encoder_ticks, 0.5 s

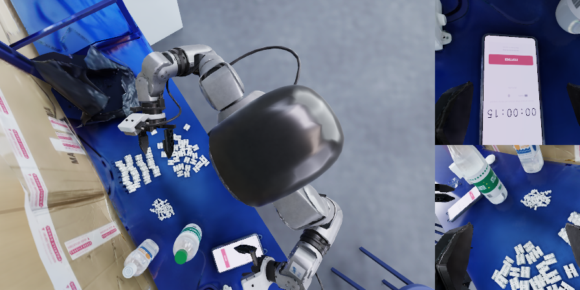R joints 4 -44 -35 -38 68 71 39, 207 -133 177, 46 79 -40, 65 -61 -46, 80. L joints 21 32 41 -40 -13 67 -54, 174 261 67, 62 -29 -73, -24 -95 17, 80. Camera 101 8 732, -8 -13 -99, -85 53 0
2098,1549,1652,1612,2825,2857,2490,80,2291,2410,2518,1593,1902,2809,1431,80

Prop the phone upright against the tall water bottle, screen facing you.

2069,1556,1684,1616,2838,2859,2479,80,2278,2420,2495,1598,1914,2832,1452,80
